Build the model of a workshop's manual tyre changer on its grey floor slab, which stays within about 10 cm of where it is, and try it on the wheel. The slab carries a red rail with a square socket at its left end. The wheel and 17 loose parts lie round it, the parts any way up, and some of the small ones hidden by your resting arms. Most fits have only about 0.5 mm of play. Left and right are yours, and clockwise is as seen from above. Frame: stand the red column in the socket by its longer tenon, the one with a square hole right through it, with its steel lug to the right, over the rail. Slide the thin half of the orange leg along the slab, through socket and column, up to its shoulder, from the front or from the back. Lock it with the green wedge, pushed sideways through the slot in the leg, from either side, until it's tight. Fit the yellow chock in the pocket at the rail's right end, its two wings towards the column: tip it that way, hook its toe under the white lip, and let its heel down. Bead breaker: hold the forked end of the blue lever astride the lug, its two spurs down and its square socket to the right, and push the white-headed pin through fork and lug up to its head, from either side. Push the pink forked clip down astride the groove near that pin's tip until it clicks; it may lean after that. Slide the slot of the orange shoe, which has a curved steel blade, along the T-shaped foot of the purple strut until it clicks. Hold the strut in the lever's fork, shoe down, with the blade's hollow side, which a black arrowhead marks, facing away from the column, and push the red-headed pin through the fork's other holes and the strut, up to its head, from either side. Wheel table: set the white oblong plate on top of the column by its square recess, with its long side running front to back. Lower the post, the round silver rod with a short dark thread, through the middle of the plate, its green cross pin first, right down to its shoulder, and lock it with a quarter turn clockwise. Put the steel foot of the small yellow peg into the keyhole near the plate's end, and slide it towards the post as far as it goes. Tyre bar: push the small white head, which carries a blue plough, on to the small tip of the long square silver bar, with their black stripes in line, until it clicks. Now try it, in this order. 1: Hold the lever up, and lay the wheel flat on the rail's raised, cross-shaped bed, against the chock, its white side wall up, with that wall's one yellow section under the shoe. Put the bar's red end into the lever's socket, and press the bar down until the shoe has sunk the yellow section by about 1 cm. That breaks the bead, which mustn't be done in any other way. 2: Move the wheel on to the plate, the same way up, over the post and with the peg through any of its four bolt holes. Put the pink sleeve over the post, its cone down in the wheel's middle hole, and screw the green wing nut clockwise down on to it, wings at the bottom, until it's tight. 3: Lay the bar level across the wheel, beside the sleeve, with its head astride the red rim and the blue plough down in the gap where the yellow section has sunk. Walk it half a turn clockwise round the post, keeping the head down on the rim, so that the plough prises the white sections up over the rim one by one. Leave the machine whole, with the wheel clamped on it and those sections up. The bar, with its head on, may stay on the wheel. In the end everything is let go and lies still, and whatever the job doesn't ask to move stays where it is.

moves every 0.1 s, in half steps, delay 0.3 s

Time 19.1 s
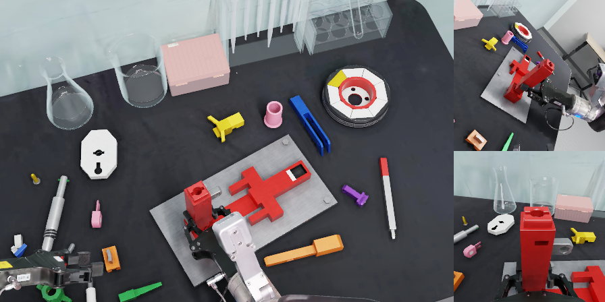C564 R490748344450527582586500552030e601716282 L453731317581552526558437448038e401662228

R500512498
R500516498
R500514498
R500514498
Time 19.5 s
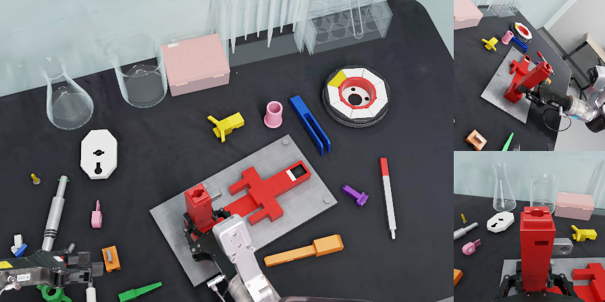C564 R490750344450527582586500552030e600717281 L453731317581552526558437448038e401662228

R500516498
R500514498
R500510498
R500506498
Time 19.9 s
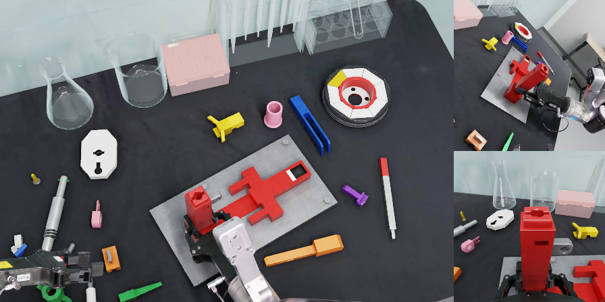C564 R490753344450527582586500552030e600717281 L453731317581552526558437448038e401662228

R500506498
R500508498
R500508498
R500508498
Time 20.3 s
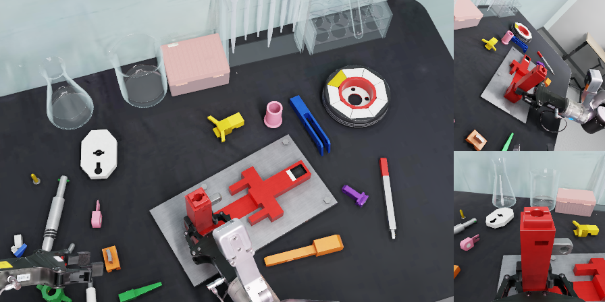C564 R490754344450527582586500552030e600717281 L453731317581552526558437448038e401662228

R500506498
R500506498
R500504498
hold
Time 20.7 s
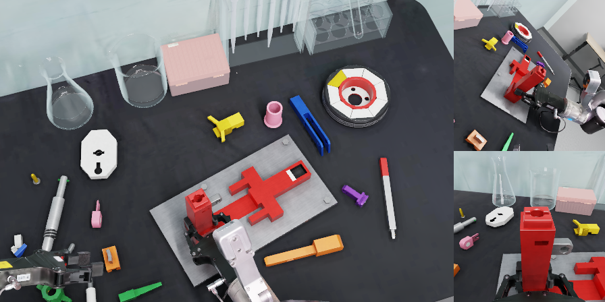C564 R490755344450527582586500552030e599717281 L453731317581552526558437448038e401662228

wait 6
R500502498500500498514
R500502498500500498508
R500502500500500500506
hold
hold
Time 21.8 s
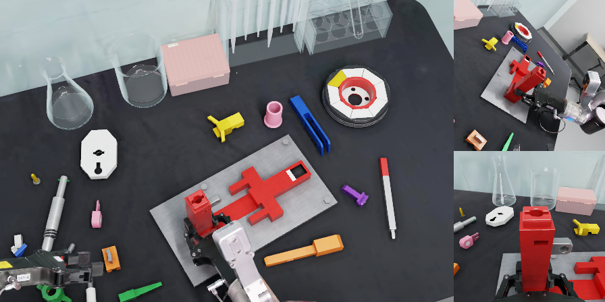C564 R490755343450527582585500552034e599717281 L453731317581552526558437448038e401662228

hold
R500496498
R503494495
R506494491
R508496491
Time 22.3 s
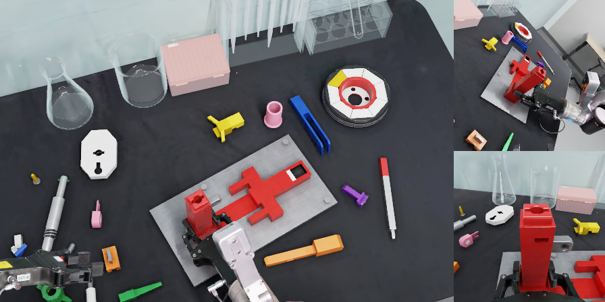C564 R490756343450527582586500552038e600717280 L453731317581552526558437448038e401662228

R515494479
R522490466
R533488468498494498500
R544484477497490493500
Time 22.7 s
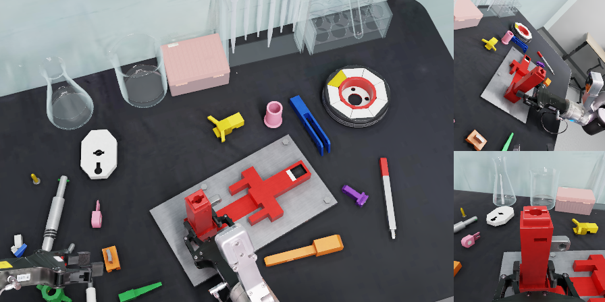C564 R492754341450526583586500552038e603717280 L453731317581552526558437448038e401662228

R568488490492474480500
R577492494488456471500
R590488511491452467500
R587488513491452467500
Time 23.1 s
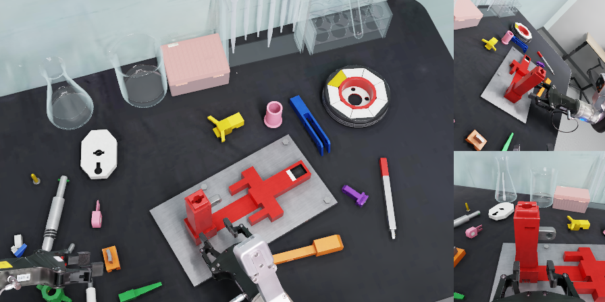C564 R499752334443534575579497561038e614710280 L453731317581552526558437448038e401662228

R588488517493452468500
R588490519492452470500
R586494519491454467500
R586498521491454465500
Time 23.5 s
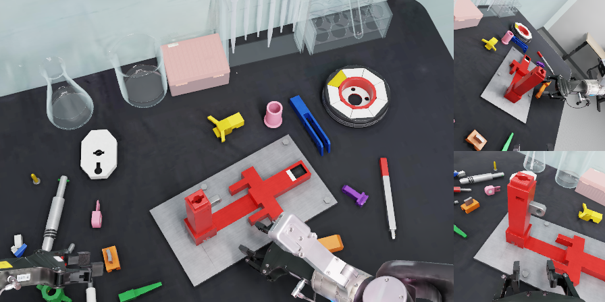C564 R516752334430554546548489587038e633690284 L453731317581552526558437448038e401662228

R581498522493454468500
R581502522493454468500
R574508518491454467500
R566512518488454469500
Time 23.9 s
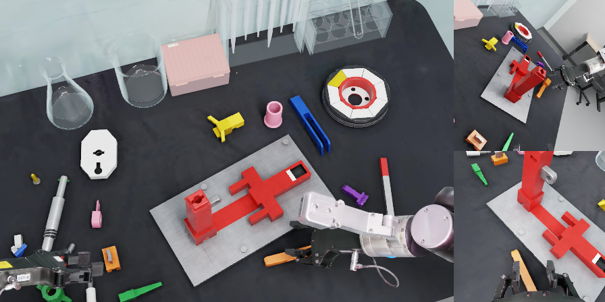C564 R532753334434573514510490599038e639676287 L453731317581552526558437448038e401662228

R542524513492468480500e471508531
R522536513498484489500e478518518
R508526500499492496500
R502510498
